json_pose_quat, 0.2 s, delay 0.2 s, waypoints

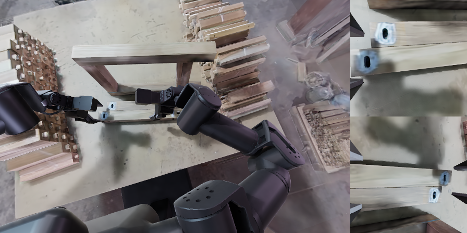R 360 -167 103, 19 51 -84, 97 -22 8, 61. L 417 70 76, -3 -31 -95, -94 33 -8, 60. Camera 149 -201 725, 24 -8 -97, -27 -96 1
{"right": {"position": [0.360, -0.167, 0.103], "rotation": [0.145, -0.741, -0.607, -0.247], "gripper": 0.061}, "left": {"position": [0.417, 0.070, 0.076], "rotation": [0.101, 0.564, -0.811, 0.120], "gripper": 0.060}}

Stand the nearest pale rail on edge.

{"right": {"position": [0.359, -0.160, 0.091], "rotation": [0.167, -0.749, -0.598, -0.232], "gripper": 0.060}, "left": {"position": [0.415, 0.072, 0.071], "rotation": [0.109, 0.589, -0.793, 0.108]}}
